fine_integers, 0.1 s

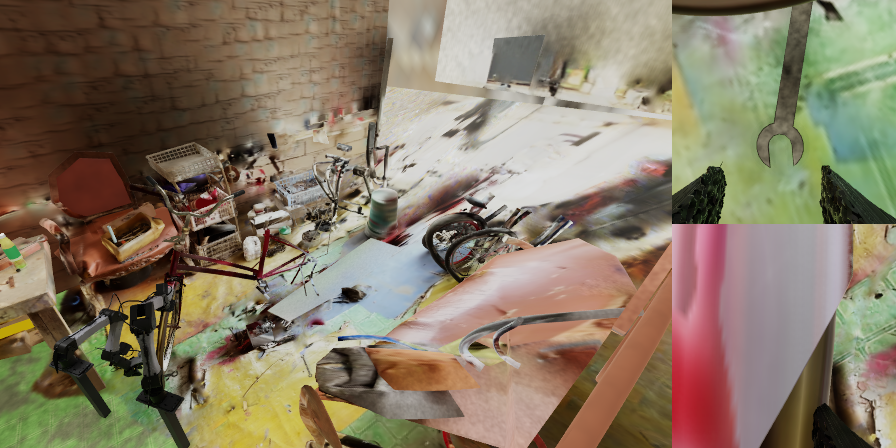R 428 33 -231, 40 47 -78, 46 -84 -27, 28. L 246 227 -683, 30 -36 -89, -76 -65 0, 49. Camera -577 -1343 1269, 79 27 -55, 32 -95 0
42847,3330,-23136,-25806,-5435,-7284,2827,24551,22719,-68258,26010,-12037,6372,4878

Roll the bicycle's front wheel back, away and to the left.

43930,3961,-21923,-25380,-5481,-7993,2582,24533,21052,-69791,25212,-12235,6339,4784
